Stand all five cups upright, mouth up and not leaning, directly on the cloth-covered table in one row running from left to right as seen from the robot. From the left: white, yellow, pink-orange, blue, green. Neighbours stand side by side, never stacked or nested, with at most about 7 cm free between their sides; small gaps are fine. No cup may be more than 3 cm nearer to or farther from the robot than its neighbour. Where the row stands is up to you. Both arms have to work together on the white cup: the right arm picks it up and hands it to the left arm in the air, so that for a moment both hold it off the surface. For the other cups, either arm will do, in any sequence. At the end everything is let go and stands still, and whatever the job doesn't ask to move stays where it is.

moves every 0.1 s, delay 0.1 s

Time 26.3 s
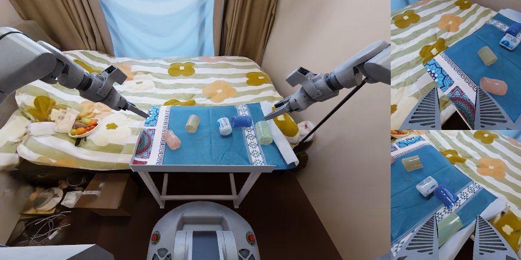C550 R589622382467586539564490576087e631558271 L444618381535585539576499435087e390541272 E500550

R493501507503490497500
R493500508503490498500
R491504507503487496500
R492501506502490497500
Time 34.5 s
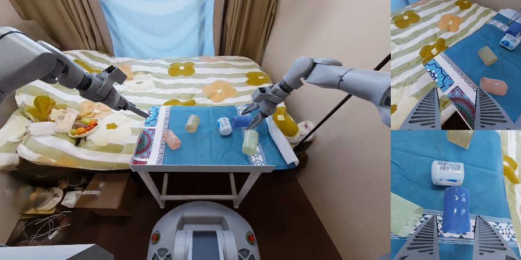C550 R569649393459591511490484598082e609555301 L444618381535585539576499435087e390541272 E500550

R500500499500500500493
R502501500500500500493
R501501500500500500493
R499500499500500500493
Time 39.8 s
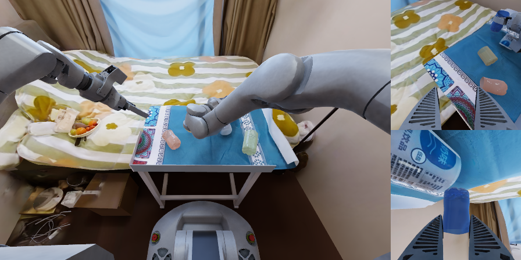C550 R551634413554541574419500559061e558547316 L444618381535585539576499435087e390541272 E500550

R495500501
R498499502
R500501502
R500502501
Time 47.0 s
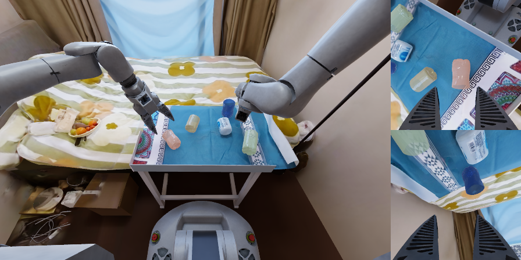C550 R565609398522559578408486537087e596499314 L470632371531595504423528442087e403528299 E500550

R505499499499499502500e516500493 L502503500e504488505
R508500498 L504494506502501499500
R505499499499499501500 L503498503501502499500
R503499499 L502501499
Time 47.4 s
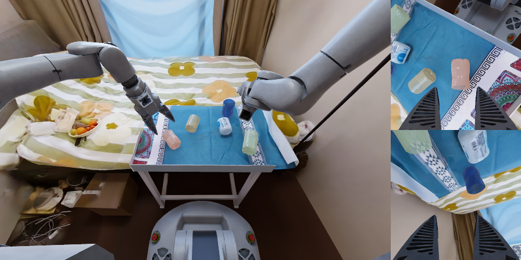C550 R566608398520560577408485536087e601498311 L470634371531595503422527444087e404526300 E500551

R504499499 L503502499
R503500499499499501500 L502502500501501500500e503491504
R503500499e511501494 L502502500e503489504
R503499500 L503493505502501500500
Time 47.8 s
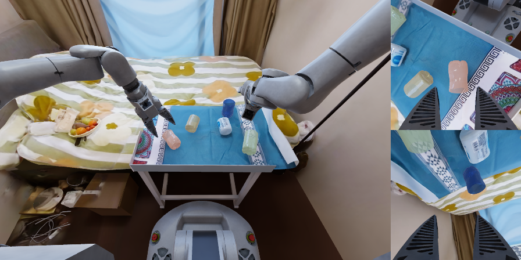C550 R567608398518561577407484534087e604498310 L471635370530595503421527445087e405525301 E500551

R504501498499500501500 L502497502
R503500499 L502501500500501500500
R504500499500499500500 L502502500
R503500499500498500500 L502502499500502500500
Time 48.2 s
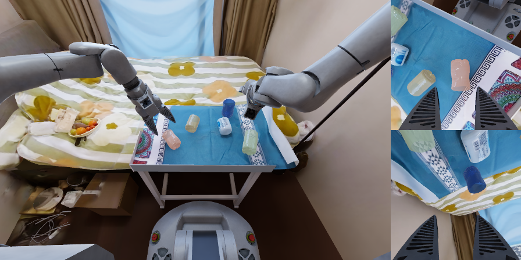C550 R569607398517561577407484534087e606497308 L471635371530595503420527446087e405523302 E500551

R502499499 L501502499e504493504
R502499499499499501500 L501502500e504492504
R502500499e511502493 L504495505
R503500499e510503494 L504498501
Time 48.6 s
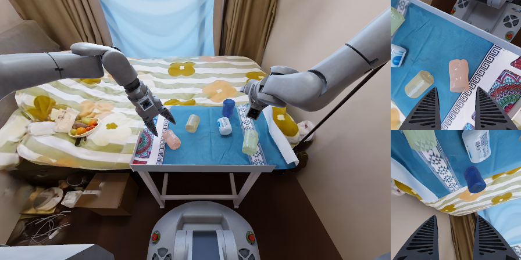C550 R569607398515562577407483532087e608497306 L471636371530595503419527447087e406522303 E500551

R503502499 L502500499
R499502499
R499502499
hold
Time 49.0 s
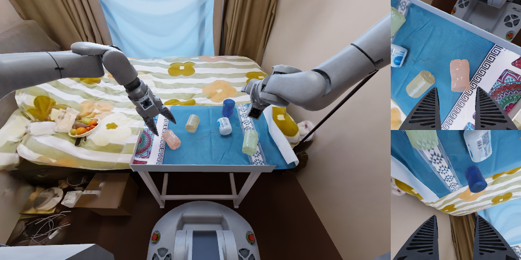C550 R570607397516562577407483533087e610497305 L471636371530595503419527447087e406521303 E500551

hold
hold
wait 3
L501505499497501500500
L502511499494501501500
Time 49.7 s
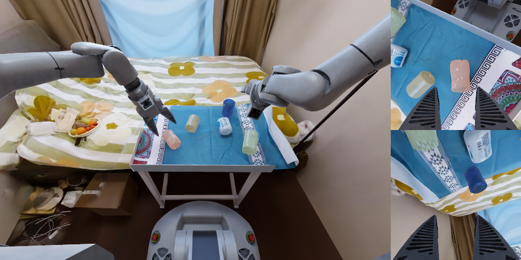C550 R570607397516562577407483533087e610498306 L472636371531595502420527447087e408522304 E500551

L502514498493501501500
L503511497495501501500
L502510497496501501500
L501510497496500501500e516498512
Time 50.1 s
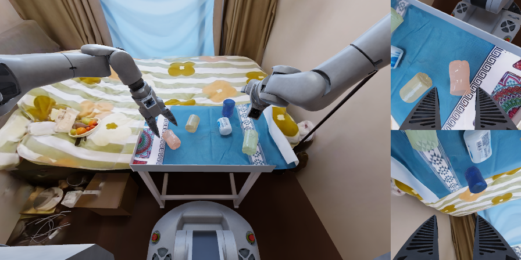C550 R570607397516562577407483533087e610498306 L473640371530595495419522446087e413524309 E500551

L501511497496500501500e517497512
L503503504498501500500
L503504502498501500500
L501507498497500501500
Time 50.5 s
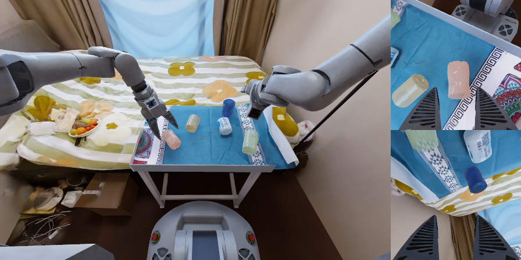C550 R570607397516562577407483533087e610498306 L473644370529595490419519445087e419524313 E500551

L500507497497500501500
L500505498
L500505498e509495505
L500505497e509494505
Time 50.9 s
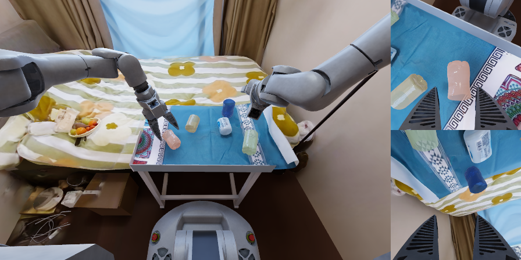C550 R570607397516562577407483533087e610498306 L473647368528595486419516444087e423525314 E500551

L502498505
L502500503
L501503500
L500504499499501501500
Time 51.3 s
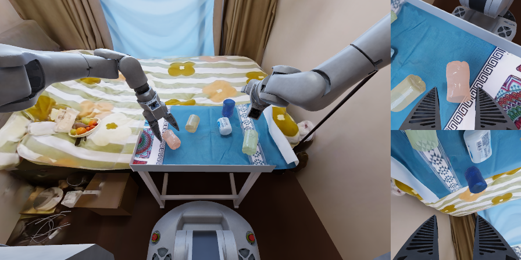C550 R570607397516562577407483533087e610498306 L474647370529595487419517444087e425524316 E500551

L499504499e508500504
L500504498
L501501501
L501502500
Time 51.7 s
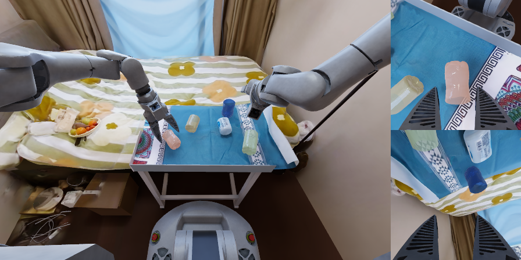C550 R570607397516562577407483533087e610498306 L474648369528595486418516445087e426524316 E500551

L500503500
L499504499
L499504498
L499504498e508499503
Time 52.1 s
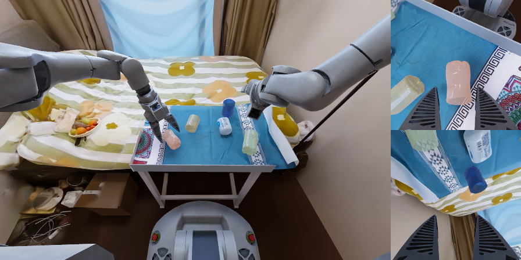C550 R570607397516562577407483533087e610498306 L474649369528595486418516444087e427524317 E500551

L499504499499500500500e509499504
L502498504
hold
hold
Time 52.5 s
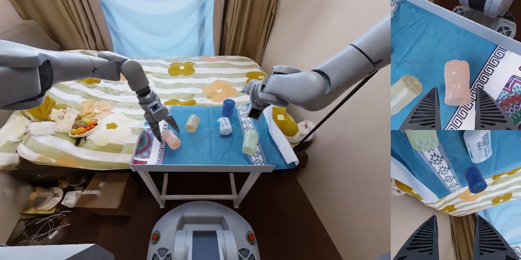C550 R570607397516562577407483533087e610498306 L474650369528595486419516444087e429524317 E500551

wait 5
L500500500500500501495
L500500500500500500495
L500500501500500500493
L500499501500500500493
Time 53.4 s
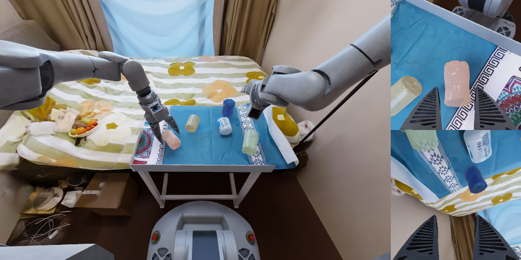C550 R570607397516562577407483533087e610498306 L474650369528595486418515444080e429524317 E500551

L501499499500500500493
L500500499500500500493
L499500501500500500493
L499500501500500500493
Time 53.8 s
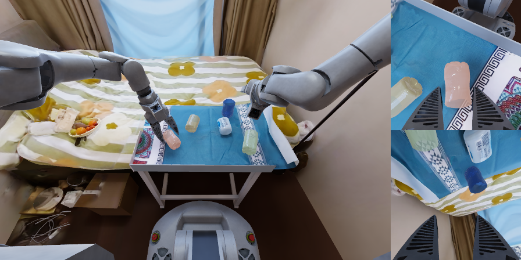C550 R570607397516562577407483533087e610498306 L474650369528595485418515445070e429524317 E500551

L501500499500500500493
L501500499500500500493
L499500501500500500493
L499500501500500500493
